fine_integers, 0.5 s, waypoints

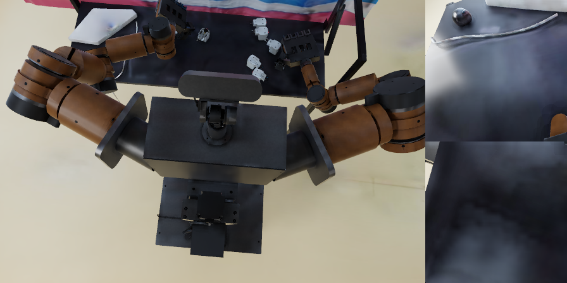R 476 -284 15, -5 8 -100, -92 38 8, 21, tips -95 -81 142, -85 -98 141, -61 -116 140, -37 -90 43, -19 -109 36. L 589 265 26, -13 40 -91, 85 51 10, 89, tips -94 65 156, -130 157 151, -107 179 150, -36 90 44, -19 109 34. Camera -296 -2 1281, 27 1 -96, 8 -100 1
47629,-28366,1530,-17484,26048,1509,2084,-9511,-8084,14179,-8485,-9818,14084,-6127,-11552,14048,-3697,-9011,4306,-1875,-10898,3561,58878,26460,2619,-13530,-24415,-4175,8925,-9431,6547,15587,-13023,15719,15053,-10688,17906,15003,-3625,9013,4380,-1876,10940,3416

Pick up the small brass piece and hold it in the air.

47778,-28411,1068,-17470,26043,1502,1966,-9508,-8089,14173,-8499,-9838,14092,-6131,-11558,14050,-3708,-9025,4303,-1871,-10901,3577,58897,26477,2610,-13527,-24418,-4185,8903,-9408,6569,15569,-12975,15672,15083,-10661,17876,15015,-3665,9047,4330,-1892,10960,3408
